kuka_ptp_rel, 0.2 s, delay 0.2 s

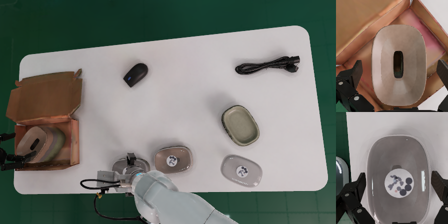R joints 87 -78 -83 69 -103 -55 51, 349 87 39, 0 46 -89, 100 0 0, 92. L joints -84 24 55 -56 83 66 -36, 451 427 140, 36 -25 -90, -57 -82 0, 103. Camera 456 -200 894, 13 16 -98, 2 -99 -16

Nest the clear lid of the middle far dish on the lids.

R: PTP_REL {A1 3.93, A2 3.91, A3 1.26, A4 6.89, A5 1.84, A6 -4.01, A7 4.24}
R: GRIP(79.8)
L: PTP_REL {A1 0.97, A2 -0.38, A3 0.59, A4 -7.14, A5 -0.09, A6 0.23, A7 -0.40}
L: GRIP(103.2)
